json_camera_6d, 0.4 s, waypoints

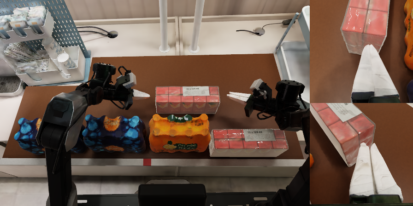R 286 -30 860, -73 -30 62, 60 -72 36, 0. L -35 -28 880, 89 8 44, 15 86 -48, 0. Camera 908, -6 -47 -88
{"right": {"position": [0.286, -0.030, 0.860], "rotation": [-0.340, -0.628, -0.700, 0.596, -0.720, 0.356], "gripper": 0.000}, "left": {"position": [-0.035, -0.028, 0.880], "rotation": [0.422, -0.496, -0.759, 0.155, 0.864, -0.479], "gripper": 0.000}}

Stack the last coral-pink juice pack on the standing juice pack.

{"right": {"position": [0.284, -0.032, 0.857], "rotation": [-0.343, -0.638, -0.690, 0.590, -0.718, 0.370], "gripper": 0.040}, "left": {"position": [-0.035, -0.030, 0.867], "rotation": [0.433, -0.533, -0.727, 0.191, 0.842, -0.504], "gripper": 0.040}}
